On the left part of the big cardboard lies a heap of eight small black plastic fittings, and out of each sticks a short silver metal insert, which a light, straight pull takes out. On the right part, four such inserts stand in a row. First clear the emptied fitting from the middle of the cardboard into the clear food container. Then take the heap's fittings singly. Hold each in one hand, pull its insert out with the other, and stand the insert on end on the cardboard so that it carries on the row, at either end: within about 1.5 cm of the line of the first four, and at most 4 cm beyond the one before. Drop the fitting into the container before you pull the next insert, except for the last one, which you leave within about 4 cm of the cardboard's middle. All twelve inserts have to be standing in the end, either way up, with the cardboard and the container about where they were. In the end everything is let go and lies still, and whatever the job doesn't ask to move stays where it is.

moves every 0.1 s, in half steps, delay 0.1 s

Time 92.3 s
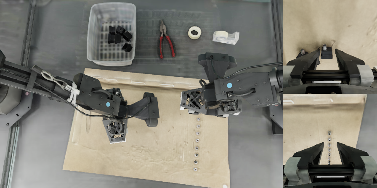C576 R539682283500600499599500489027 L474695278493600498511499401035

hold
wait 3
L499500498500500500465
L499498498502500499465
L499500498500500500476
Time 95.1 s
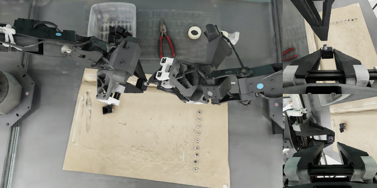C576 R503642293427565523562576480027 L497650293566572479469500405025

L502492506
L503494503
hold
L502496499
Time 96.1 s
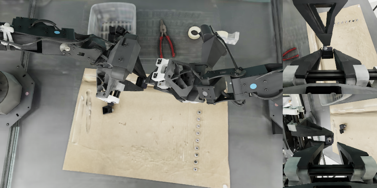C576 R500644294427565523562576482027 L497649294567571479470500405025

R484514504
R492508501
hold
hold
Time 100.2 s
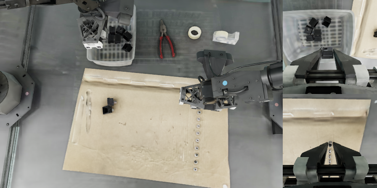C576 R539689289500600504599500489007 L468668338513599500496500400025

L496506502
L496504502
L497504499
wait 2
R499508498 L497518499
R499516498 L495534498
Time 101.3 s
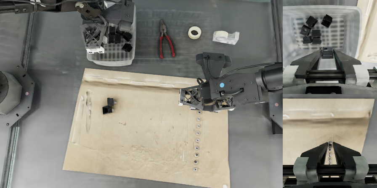C576 R539693288500600504599500488007 L466678339512599500497500400025

R499514498 L499532498
R499510498 L497516497
R499504498 L497504497498502501519
R501504497 L497502497498502501519
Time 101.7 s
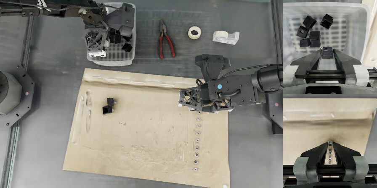C576 R539696288500600503599500488007 L466684339512599500497500400026

L497502499501502502516
hold
L497502499
L497502497
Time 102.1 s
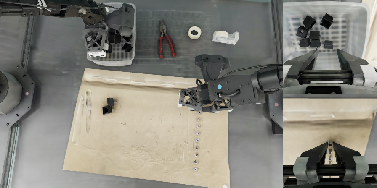C576 R539696288500600504599500488007 L466684339512599500496500400043

hold
hold
hold
L502478499
L502454499
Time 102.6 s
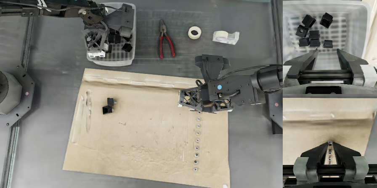C576 R539696288500600504599500489007 L465684339511599500496500400043

L504426490
L512404482502498495500
R500500500498500501521 L513426438501494497500
R498500501498500501521 L515452396500490500500
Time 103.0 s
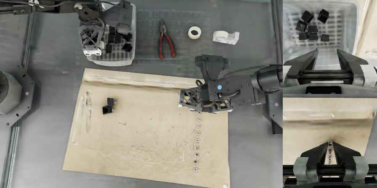C576 R539696288500600504599500489009 L464676336508600498498499400043

R500498500500500500516 L513472356499490503500
R499496503 L506484337498490505500
R501476502 L501496331497488508500
R498456501 L499504331497488508500
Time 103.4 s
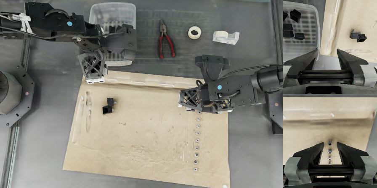C576 R540696288501600503599500489027 L466672311504600498507497400043

R494434502 L499532362498490505500
R489424500 L499558388498494505500
R489436500 L500558437
R489454500 L498542470
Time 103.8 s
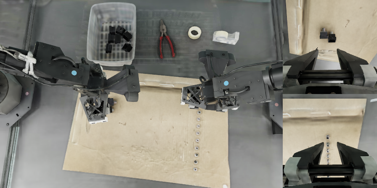C576 R541687288502600504599499488027 L465678288501600496513496401043

R487470501 L501522491
R489482500 L501510497
R487488501 L501502497
R487488501
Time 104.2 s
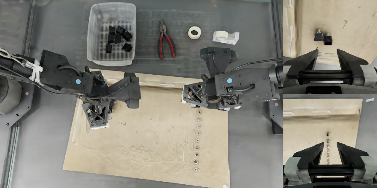C576 R541684288502600504599498488027 L465682286500600496513496401043

R487488501
R491492499
R496496502
R496498502
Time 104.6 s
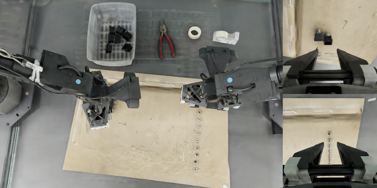C576 R539682288500600504599500489027 L465682286500600496514496401043

hold
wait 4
L496514500
L494530500
L497544499503502501500
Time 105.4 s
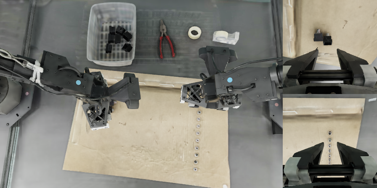C576 R539682288500600504599500489027 L465683286500600496514496401043

L497556499
L503548497
L508536499501500497500
L506520500
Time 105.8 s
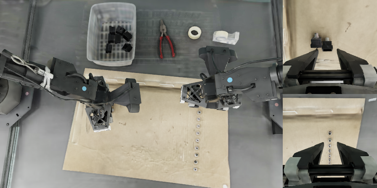C576 R539682288500600504599500489027 L465692285499600497513497401043

L503508501
hold
hold
hold
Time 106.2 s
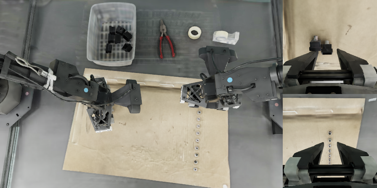C576 R539682288500600504599500489027 L466693285500600498514498401043

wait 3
L498500501500500500460
L500500500500502500460
L500500500500502500472
L500500500500500500478
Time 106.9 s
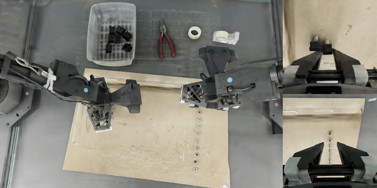C576 R539682288500600504599500489027 L465693285500600498513498401023

L499498498500500500478
L500500500500500500478
hold
R500498500
R487486505488488507500 L500474500
R474474511479476513500 L498448501
R450446525465462530500 L513410501505494491490
R429424532452450546500 L528386504513488484490
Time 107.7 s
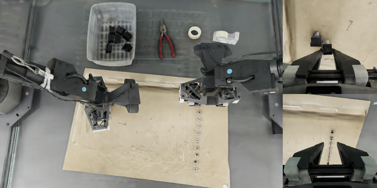C576 R537680289496600494600504502027 L464690286498600498514499401023

R414406538446442562500 L551388509533472469490
R408398539445440571500 L569402515547460457490
R403396538446444579500 L583408517558452441490
R401394539449446584500 L591406520560450431490
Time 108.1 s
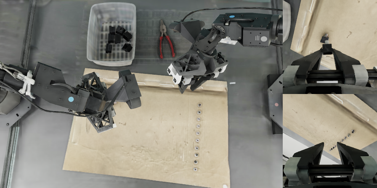C576 R523665295472586457584543533027 L471675288512597521537516408023

R406398535455454588500 L596402523560452421490
R409400532459460589500 L597406524560454416490
R422420515468474574500 L592410522554462417490
R434438502475482560500 L585412521550470418490
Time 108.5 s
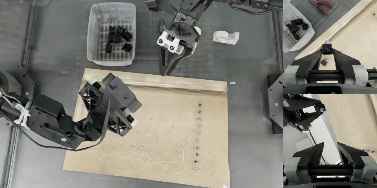C576 R507649301454552428539585536027 L485661292538570561573518434023

R454462489485490537500 L567426515538480434490
R472478484492496518500 L548444510527488452490
R485486485497498508500 L528464505515494474490
R490486487499498507500 L517476499508498488490
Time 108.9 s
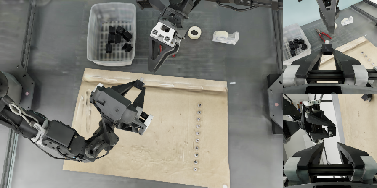C576 R501645301450536421521593530027 L495652295549540578584503446023

R494486490499498507500 L511480500503500492490
R495486493 L508484499501500493490
R495488493 L508484499
R495488493 L506486500
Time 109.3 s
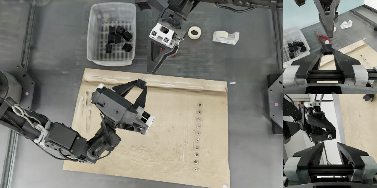C576 R500645301450536421520593529027 L496651295549537579584502446023

R497490493 L506490500
R498492494 L504492500
R499494498 L503494501
R501496497
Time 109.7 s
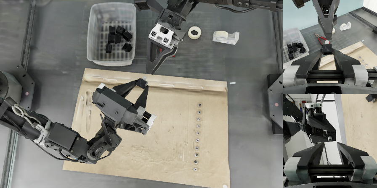C576 R500644300450534420519594529027 L496649295550536579584500446023

hold
R500494500
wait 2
R498500496
R494502492
R488506486
R485512480
R486512482
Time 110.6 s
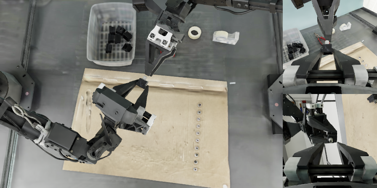C576 R498644298450534421518594529027 L496649295550536579584500446023

R489512485
R494516492
R497514497
R500514500
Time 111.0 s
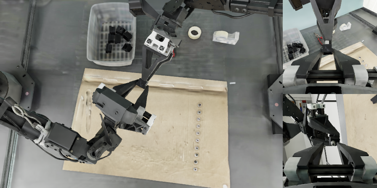C576 R497644296450534421517594530027 L496649295550536579584500446023

R501514502
R499514503
R500514500
R500512500
R500508500
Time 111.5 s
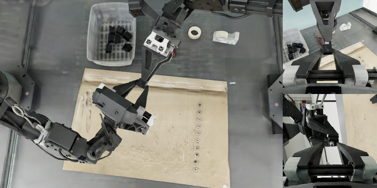C576 R497645296450534421517594530027 L496649295550536579584500446023

R502504499499500498473
R500502500500502500473
R502502499500500500486
R500500500500500500493
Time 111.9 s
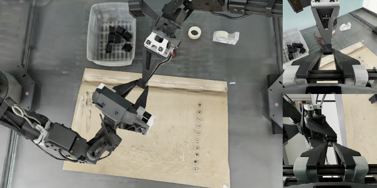C576 R497646296450534421518594529007 L496649295550536579584500446023

R502500499500500500493
R500500500500500500493
R504498505
R506494510
R512492519
R518488527
R522488528504502494493
R523488525506504489493
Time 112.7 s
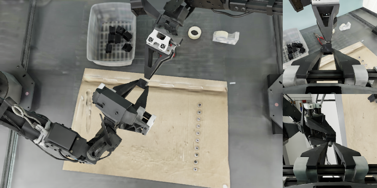C576 R498646298450534420519594529007 L496649294550536579584500446023

R538492512513512469493 L494506511496504510490
R553498502519518451493 L490512522493508520490
R575526492530530431493 L475524558483520546490
R590552486539540417493 L462536592474530567490
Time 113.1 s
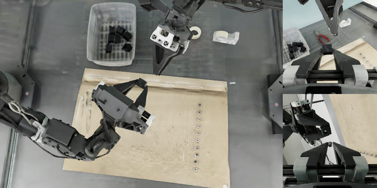C576 R505647300454551428544584532007 L495651296550543575581507442023

R596602481544548414493 L453546615464544576490
R599640482550554418493 L447554622457550579490
R600666486554562423493 L445556618450560573490
R602668490559564430493 L447554611447560565490
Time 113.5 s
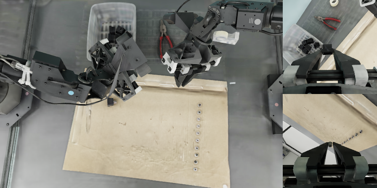C576 R522666296473587458589539524007 L487658316537578550549529418023

R566608496541538459493 L466534573460538539490
R554570499538530471493 L479524563460534528490
R560566503541540468493 L480534560455550532490
R549548499537530474493 L482532562461540525490
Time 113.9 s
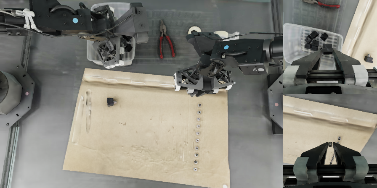C576 R534684295491599488600509499007 L479665330520596518511516402023

R536528498527514482493 L487524551469520515490
R520514507515506489493 L500514520483510507490
R510510509508504494493 L508508503492504501490
R508510508 L511504500
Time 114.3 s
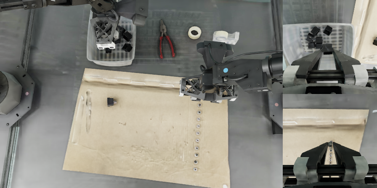C576 R539688294499600502599501489007 L475668338511599501496501400023

R506508504 L513504499
R504508505 L511504500
R504508505 L511504500
R504508505 L509502501
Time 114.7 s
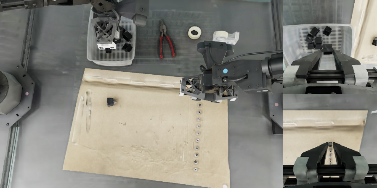C576 R540688294500600503599500489007 L476668338511599500496501400023

R503504503 L507502501
hold
hold
hold
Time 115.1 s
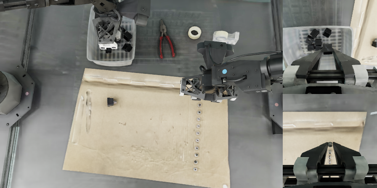C576 R540689295501600503599500489007 L477669338512599500496500400023

hold
R500508500 L500514500
R500516500 L503532501
R500528500498498501493 L504556498
R501536502 L498576496
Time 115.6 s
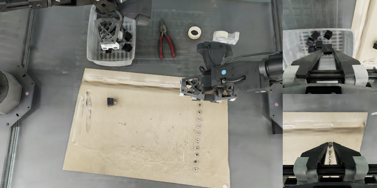C576 R540691295501600503599500489007 L478671339513599500496501400023

R501530502 L496574495
R501522502 L491562495
R502514504 L489540494
R502510504 L488522492
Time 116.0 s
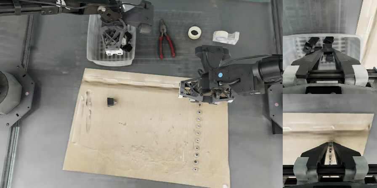C576 R540695295500600503599500489007 L479682339513599501496501400023

R502506504 L490512491497502503521
R501504502 L490510491498502505521
R502504504 L489508494497500503517
R502504504 L491506493
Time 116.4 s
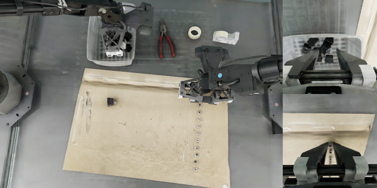C576 R540696295500600503599500489007 L479683339513599500496500400041

R503504501 L491506495
R501504502 L495504498
R502502504 L497502499
R502502504
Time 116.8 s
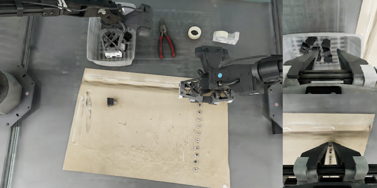C576 R540696295500600503599500489007 L478684338512599499496500400043

R503504503
R503504503 L500478500
L500456500
R502502504 L500428489
R502502504 L505406481503498497500
R502502504500502500521 L498424434504494498500
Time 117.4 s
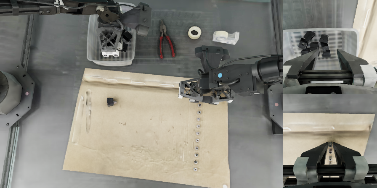C576 R540696295500600503599500490007 L476679337509600497496498400043

R502502504500502500521 L492452386503492503500
R503502501500502500516 L482474347502494506500
R501498502 L474486333501494508500
R498476501 L469518342501494508500
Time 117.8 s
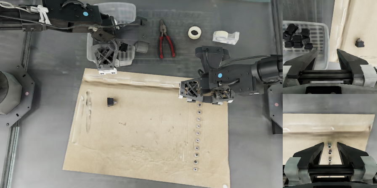C576 R540696295500600503599500489027 L474672318505600499503499400043

R499456503 L470546350501494508500
R494434502 L478560396502494506500
R489422500 L486568436
R487434501 L494548476
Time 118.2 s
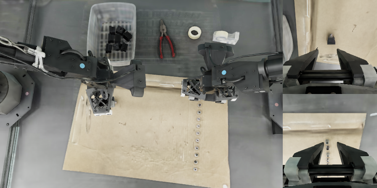C576 R542690295502600503599498489027 L469679294501600499507499400043

R487450501 L497524493
R489470500 L498508496
R487480501 L497506497
R487486501 L499504498
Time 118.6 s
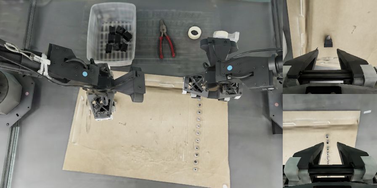C576 R542684295502600503599498488027 L469683293501600500508500400043

R489488500 L499506498
R487488501 L501504497
R487488501
R491490499
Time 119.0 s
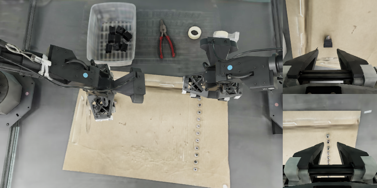C576 R541683295501600503599499488027 L468684292500600500508500400043

R496492500
R497496499
hold
hold
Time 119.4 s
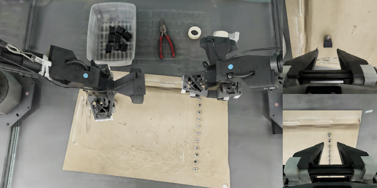C576 R540682295500600503599500488027 L468684292500600500508500400043

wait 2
L496512500
L491528499499500503500
L493544499
L497554499
L502548499
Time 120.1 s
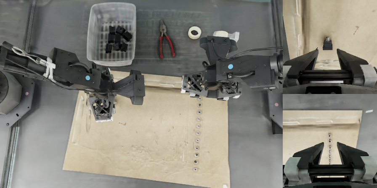C576 R540682295500600503599500488027 L468689292499600500508500400043

L506536500499500498500
L504520500
L501508502
hold
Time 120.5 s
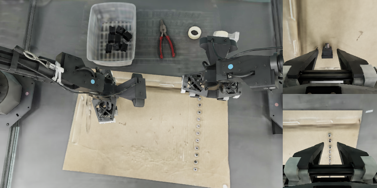C576 R540682295500600503599500488027 L469695292500600500508500400043

hold
hold
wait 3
L500498500500500500460
L501498502500500500460
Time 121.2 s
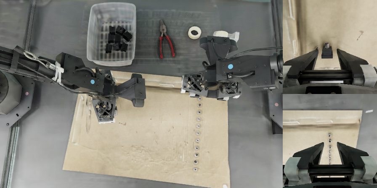C576 R540682295500600503599500488027 L468695292500600500508500400036

L503498501500500500472
L503498501499500498478
L500500500500500500478
L502498499500502500478
R497496499
R494494500502500504500
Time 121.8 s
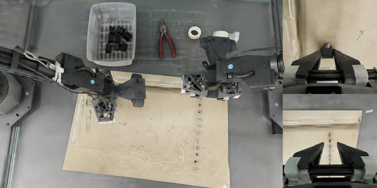C576 R540682295500600503599500488027 L468695292499600500508500400023

R464458496506504526500 L502474499
R437426494511508543500 L502448499
R410390486515510563500 L522400502497506482490
R391368483518510575500 L546364502492512466490
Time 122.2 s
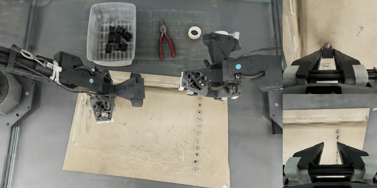C576 R534674295484598508597517484027 L467691292498600500507500400023

R380358483517510582500 L580352505487524438490
R376356483516508584500 L606354510484530416490
R389382488513506573500 L621358514486532400490
R401410492511502558500 L619362515490530398490
